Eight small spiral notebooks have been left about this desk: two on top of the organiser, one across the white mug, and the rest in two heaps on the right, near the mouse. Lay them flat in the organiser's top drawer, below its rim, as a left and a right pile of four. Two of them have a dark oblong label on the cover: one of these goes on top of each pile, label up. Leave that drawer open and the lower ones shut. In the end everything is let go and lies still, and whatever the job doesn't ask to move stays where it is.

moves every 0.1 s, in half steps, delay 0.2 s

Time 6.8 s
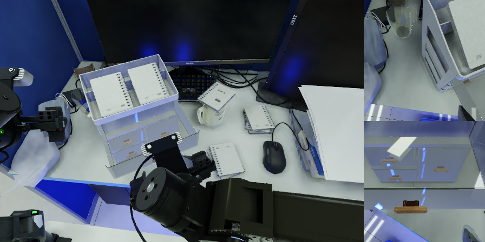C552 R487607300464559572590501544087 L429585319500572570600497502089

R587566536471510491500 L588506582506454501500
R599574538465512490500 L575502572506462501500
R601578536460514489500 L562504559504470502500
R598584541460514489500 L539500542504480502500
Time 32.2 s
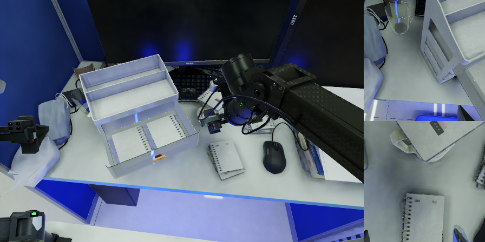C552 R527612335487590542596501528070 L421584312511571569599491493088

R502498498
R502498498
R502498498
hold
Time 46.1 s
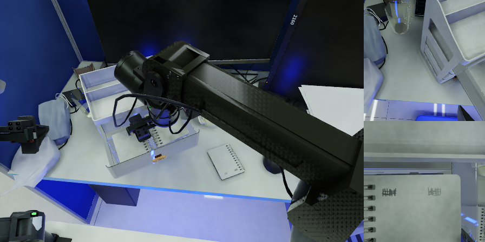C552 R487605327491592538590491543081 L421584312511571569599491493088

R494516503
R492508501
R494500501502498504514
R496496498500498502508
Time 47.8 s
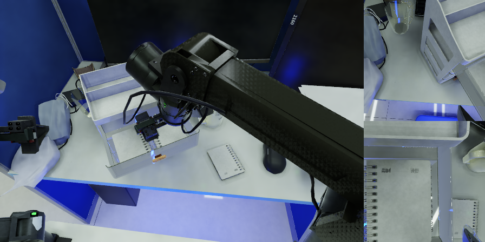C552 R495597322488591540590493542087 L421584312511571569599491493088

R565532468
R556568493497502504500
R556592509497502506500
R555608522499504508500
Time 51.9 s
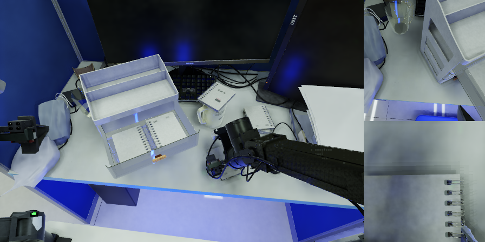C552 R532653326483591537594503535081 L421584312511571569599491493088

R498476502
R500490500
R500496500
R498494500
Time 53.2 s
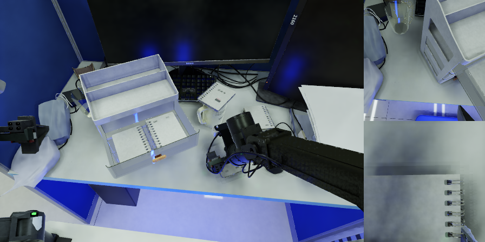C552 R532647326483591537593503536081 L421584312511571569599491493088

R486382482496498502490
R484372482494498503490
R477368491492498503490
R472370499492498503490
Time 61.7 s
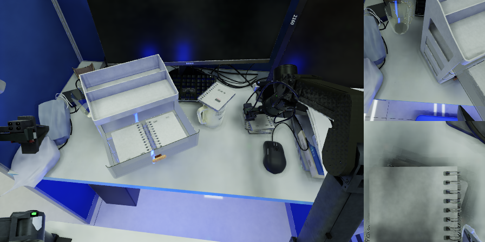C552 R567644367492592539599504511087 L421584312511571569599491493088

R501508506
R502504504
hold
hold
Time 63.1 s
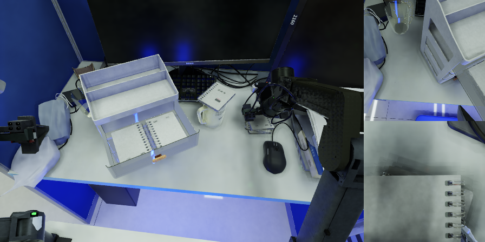C552 R567647368492592539599504511081 L421584312511571569599491493088

R478412470502496500490
R456398449502492498490
R436396433500488498490
R419402427498486498490
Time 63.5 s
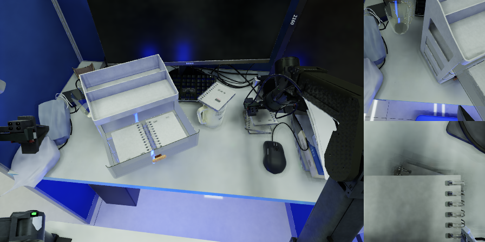C552 R564634365492591540599504512081 L421584312511571569599491493088

R413410426498486498490
R403414433498486498490
R398416440500486500490
R393426444500488498490
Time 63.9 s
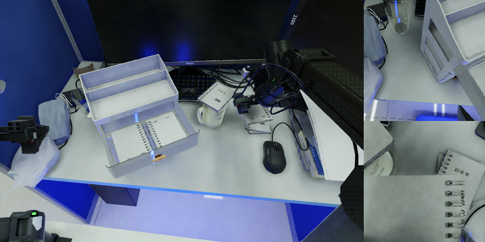C552 R548616352489591539598502522081 L421584312511571569599491493088

R389432445500488498490
R387440445500488498490
R384446443498488498490
R381464446498490496490
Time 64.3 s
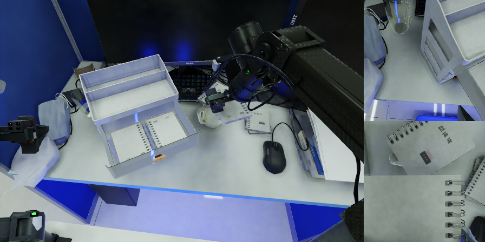C552 R526601342485591538594502533081 L421584312511571569599491493088

R377478448498492496490
R386494457500494496490
R397502466500496496490
R427506477
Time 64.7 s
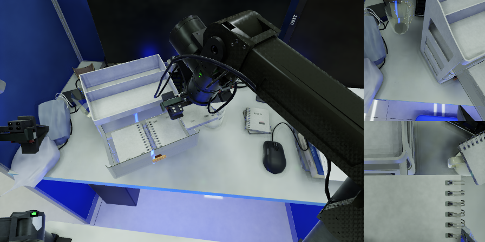C552 R501595332482591536591501542081 L421584312511571569599491493088

R450506486
R481500494
R498496500
R506494501
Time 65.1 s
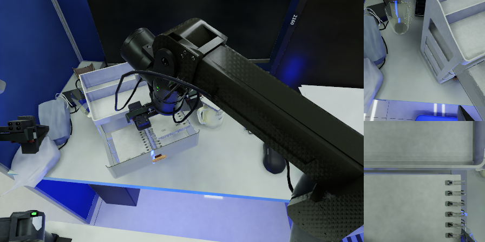C552 R486596327482592535590501544081 L421584312511571569599491493088

R504496502
R504498502
R504496502
R504498502
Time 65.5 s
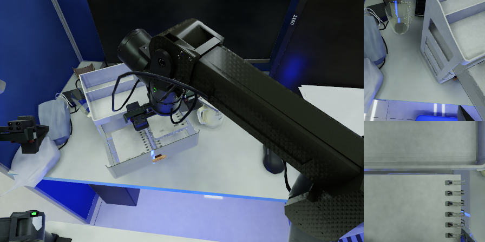C552 R486596327483592536590500543081 L421584312511571569599491493088

hold
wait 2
R500516500500498500490
R500532500
R498534502
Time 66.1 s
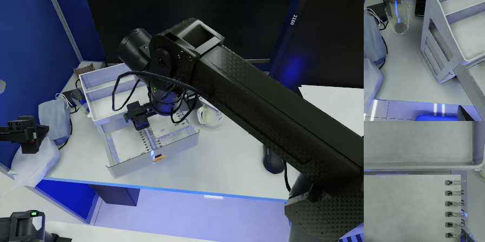C552 R486597327484592536590499543081 L421584312511571569599491493088

R495528505
R495524505504498503490
R495526505
R497520504
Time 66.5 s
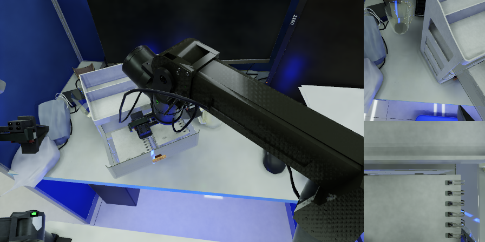C552 R487604327485592535590499543081 L421584312511571569599491493088

R497512504
R496502502502500504514
R498498502502500504508
R498498502500500502506
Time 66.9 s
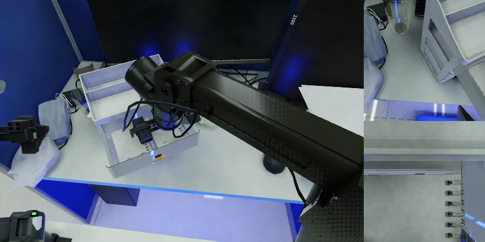C552 R487608327484592536590499543081 L421584312511571569599491493088

hold
hold
hold
R500482498
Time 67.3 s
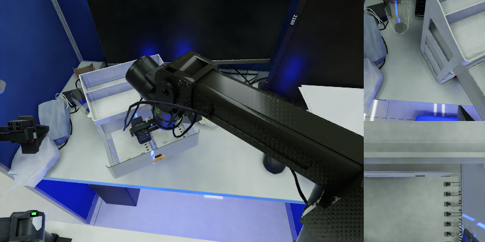C552 R486608327483592537590499543087 L421584312511571569599491493088

R500466498
R506452499
R512452501498502498500
R542466511498506498500
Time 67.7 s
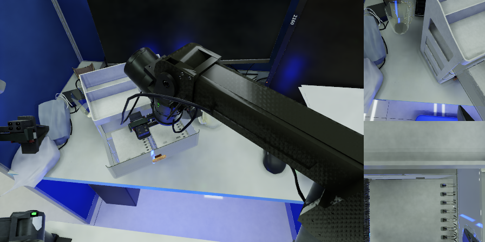C552 R486603328482591537590500543087 L421584312511571569599491493088

R567484518498508498500
R601492532498514498500
R618492540498518500500
R624508541498522502500
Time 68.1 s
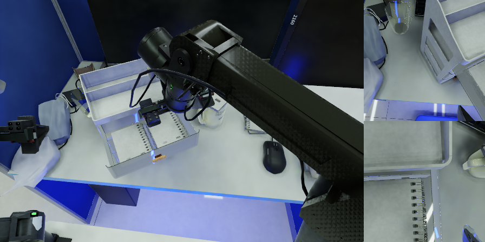C552 R496597331485591538593500538087 L421584312511571569599491493088

R624526541500524502500
R614548541500526504500
R608564541502528504500
R602576542503528506500
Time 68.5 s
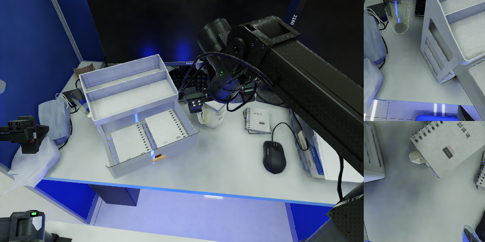C552 R521600340492592538598500521087 L421584312511571569599491493088

R598578545505528505500
R595578551505528505500
R593578555504528503500
R590582564504524503500
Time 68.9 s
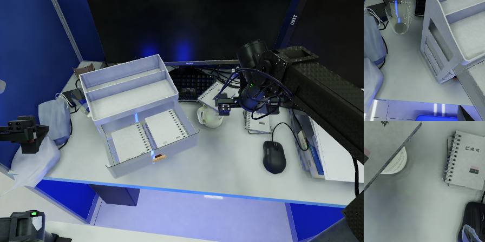C552 R542616347499592539600502499087 L421584312511571569599491493088

R587584566502522504500
R568576562504516503500
R553568556504512502500
R529546543504506502500
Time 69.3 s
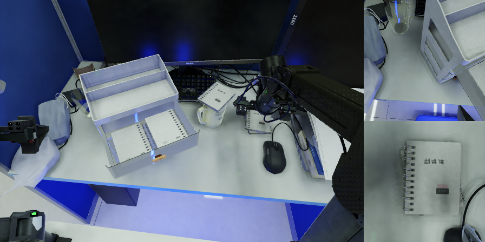C552 R560632359505592539598503482087 L421584312511571569599491493088

R514534529
R500512518
R497504510
R497498506
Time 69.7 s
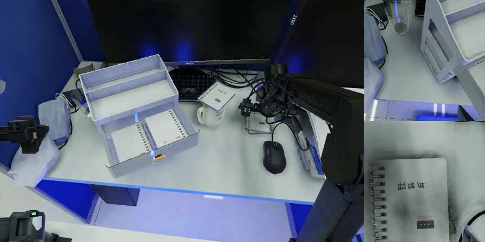C552 R566642365507592539597503476087 L421584312511571569599491493088

R497500504
R498500504
R498500504
hold
hold
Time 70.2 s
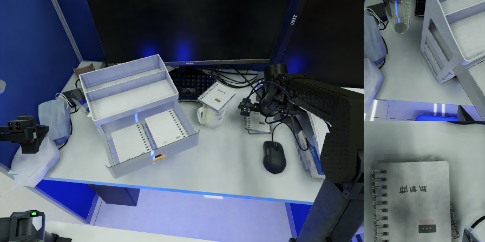C552 R566642366506592540597503477087 L421584312511571569599491493088

hold
hold
R501514508
R504530516500496500500
R504534516
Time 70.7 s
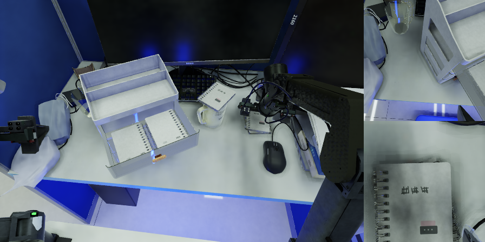C552 R566642366506591540597504477087 L421584312511571569599491493088

R504528514
R503518512
R503516510
R503510506
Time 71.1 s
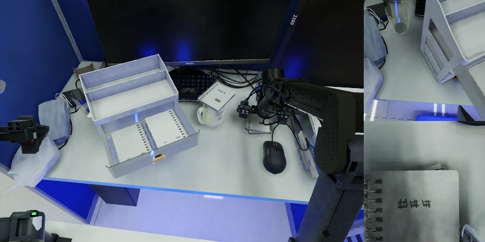C552 R566648369505592540598503479087 L421584312511571569599491493088

R500506504
hold
hold
R500500500500500500483
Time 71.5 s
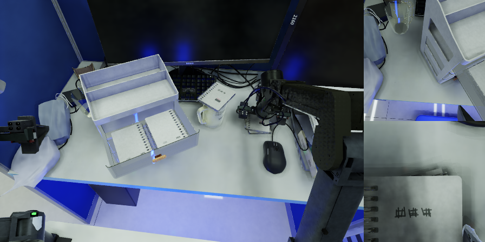C552 R566650370505591540598503479087 L421584312511571569599491493088

R500500500500502500483
R500500500500500500490
R500500500500500500490
R500500500500500500490
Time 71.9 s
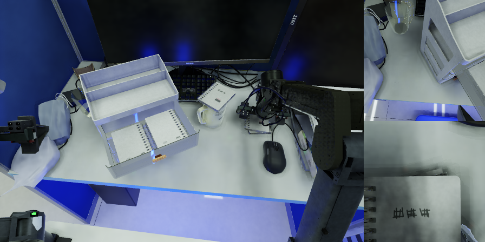C552 R566650370505591540598504479081 L421584312511571569599491493088

R500496500
R500492500
R500476498
R500460498
R490434481500496500490
R478416466500492500490
R455404443500484498490
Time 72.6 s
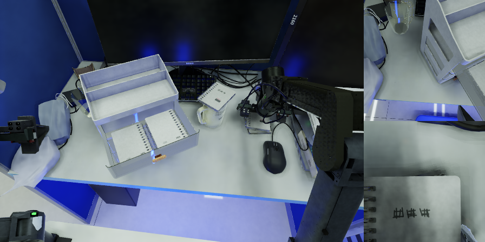C552 R566646370505592540598503479081 L421584312511571569599491493088

R437402427500480498490
R420404421498474498490
R414410424496472498490
R405414431496470498490
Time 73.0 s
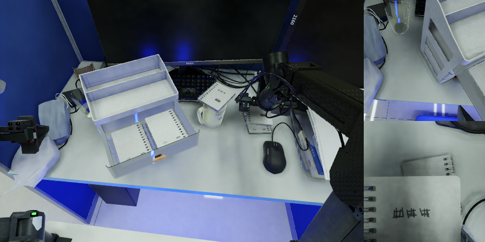C552 R557627360502591542599503489081 L421584312511571569599491493088

R400414440498470498490
R395420444498470496490
R393424444498472496490
R390432443498472496490
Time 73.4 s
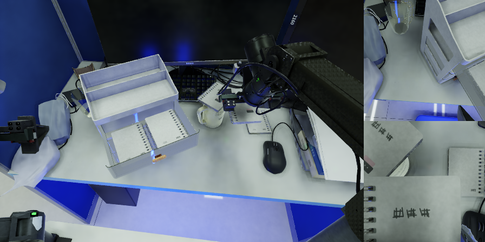C552 R538609348493591541599503510081 L421584312511571569599491493088

R388442443498474496490
R382466444497476494490
R379480446497478494490
R386496455497484494490
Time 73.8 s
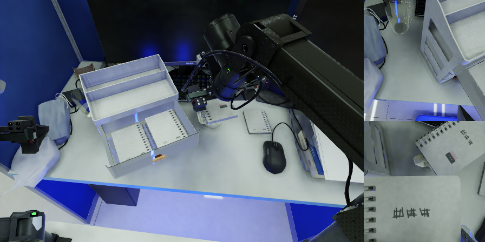C552 R515596337485591539595502531081 L421584312511571569599491493088

R395504464500488496490
R425508477500494496490
R448506484502498498490
R481502494
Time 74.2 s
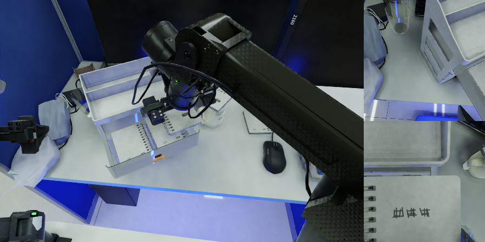C552 R492595329482592536590501543081 L421584312511571569599491493088

hold
R504498503
R504498502
R504498502
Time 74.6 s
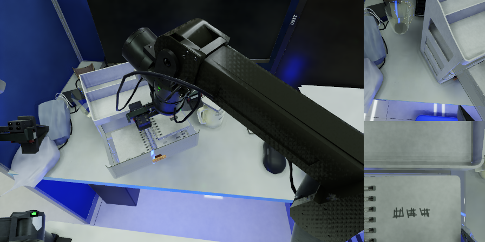C552 R487596327482591536590501544081 L421584312511571569599491493088

R504498502
hold
hold
hold
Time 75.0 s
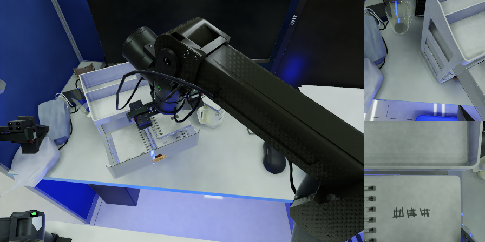C552 R487595328482591537590500543081 L421584312511571569599491493088

R500520502
R498538502
R497538504
R497526504
R497516504
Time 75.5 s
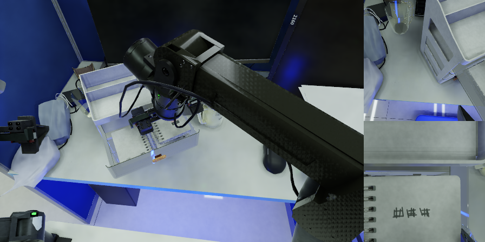C552 R488601327485592535590499543081 L421584312511571569599491493088

R498510504
R498502504502498502514
R500496502500498502508
R500496500500500502506
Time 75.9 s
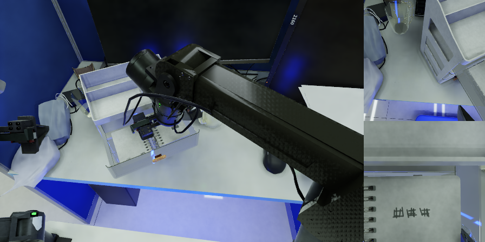C552 R487605328484592536590499543081 L421584312511571569599491493088

hold
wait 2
R498480498
R498462498
R506454499
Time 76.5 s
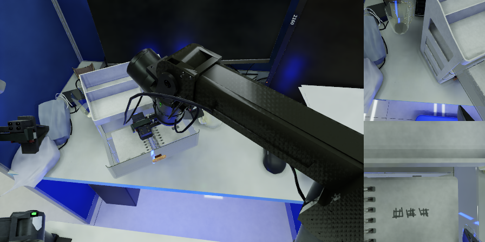C552 R488605328483592537590499543087 L421584312511571569599491493088

R514458500
R544476511496502497500
R567494520496504497500
R599508534496508498500
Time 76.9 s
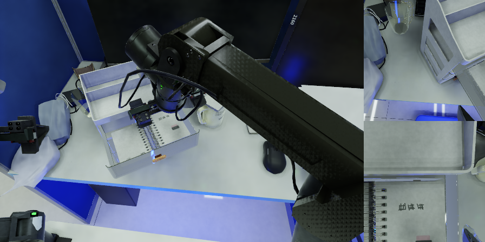C552 R489595329482591538590500543087 L421584312511571569599491493088

R616512544498510500500
R621526550500512502500
R619540552500512502500
R611560549500512502500
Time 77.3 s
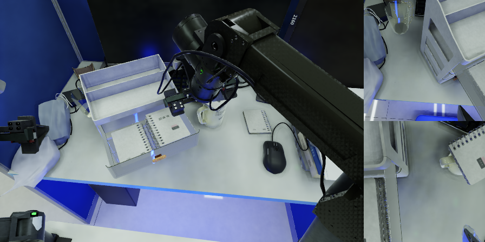C552 R509596337486592537594500535087 L421584312511571569599491493088

R604574548502514504500
R596584547502514504500
R594586547502514504500
R595588549502514504500
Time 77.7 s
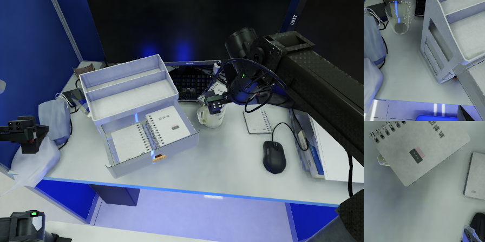C552 R532609346490592537597501523087 L421584312511571569599491493088

R595590551502514504500
R595590553502512504500
R595588555502512504500
R577580551502508504500
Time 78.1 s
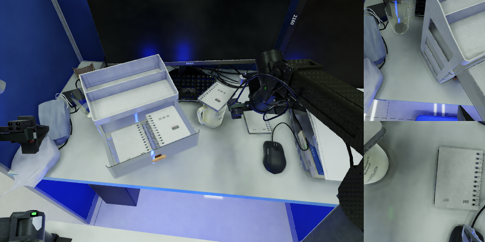C552 R552626354494592539599502512087 L421584312511571569599491493088

R558572545502504502500
R528552533
R509536525
R498516516
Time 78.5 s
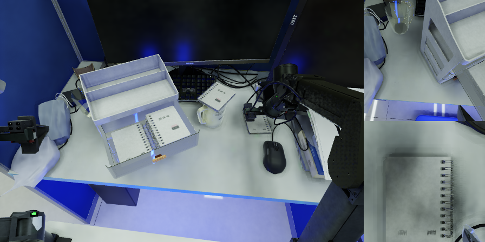C552 R567641363496592539600503504087 L421584312511571569599491493088

R497508508
R496502502
R496502502
R496504502
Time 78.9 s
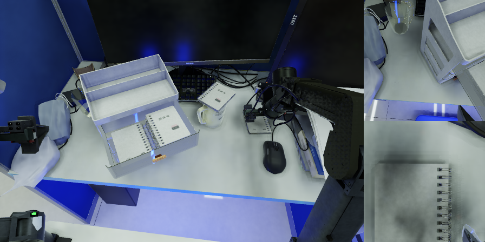C552 R568644365496592540600503505087 L421584312511571569599491493088

R496502500
hold
hold
hold
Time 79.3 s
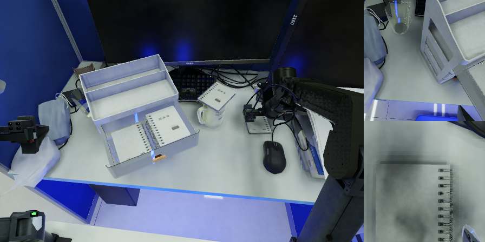C552 R567644365495592540600503505087 L421584312511571569599491493088

hold
R499516506500504502500
R497532512
R497534512
R497530510
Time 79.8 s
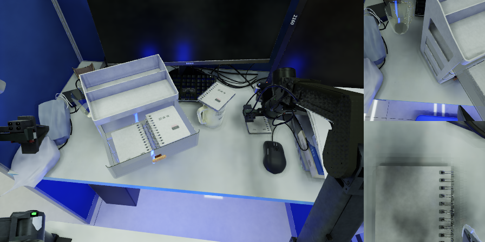C552 R567646366495591540600504505087 L421584312511571569599491493088

R499522510
R499518508
R499510506
R498504504
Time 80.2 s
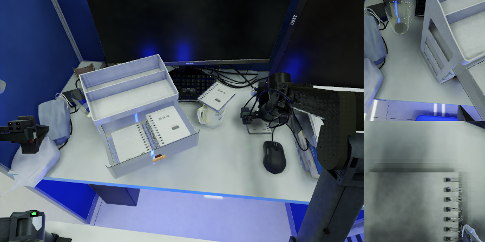C552 R567652368494592540600504505087 L421584312511571569599491493088

hold
R500500502
R500502502500502500483
R500500500500502500483
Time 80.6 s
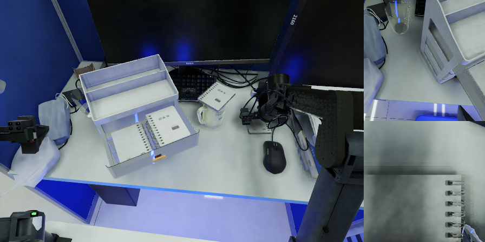C552 R567653368494592540600504505087 L421584312511571569599491493088

R500500500500502500490
R500500500500502498490
R500500500500502498490
R500496500
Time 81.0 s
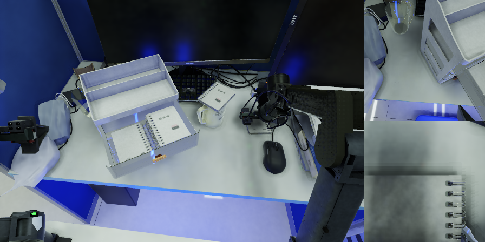C552 R567653369495592540600504504081 L421584312511571569599491493088

R500492500
R500476500
R500458498
R490428483500498500490
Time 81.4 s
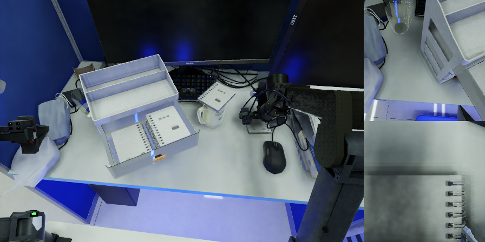C552 R567653369495592540600504503081 L421584312511571569599491493088

R478406468500494500490
R458392451500492500490
R444390436500490502490
R431394430498488502490
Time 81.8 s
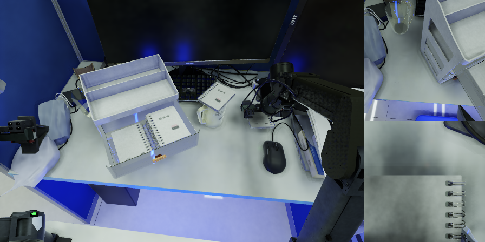C552 R564639365494591540600504505081 L421584312511571569599491493088

R427400428496488500490
R417408429496488500490
R411412430496488500490
R401424433496488500490
